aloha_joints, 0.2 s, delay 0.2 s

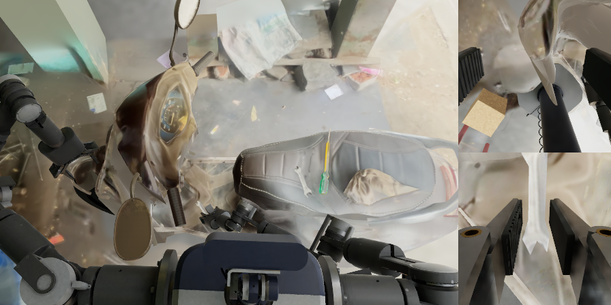R joints -71 107 30 -47 -1 42 28, 367 153 95, 36 37 -86, 61 -79 -8, 22. L joints 3 35 -34 -101 85 -121 93, 345 482 625, 0 0 -100, 65 -76 0, 74. Camera -47 34 1623, 42 2 -91, 4 -100 0
[0.045, 0.610, -0.593, -1.756, 1.489, -2.115, 1.621, 1.00, -1.238, 1.871, 0.525, -0.829, -0.023, 0.733, 0.483, 0.30]

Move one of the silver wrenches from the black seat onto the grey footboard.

[0.045, 0.610, -0.593, -1.756, 1.489, -2.115, 1.621, 1.00, -1.300, 1.862, 0.548, -0.705, -0.068, 0.566, 0.434, 0.23]
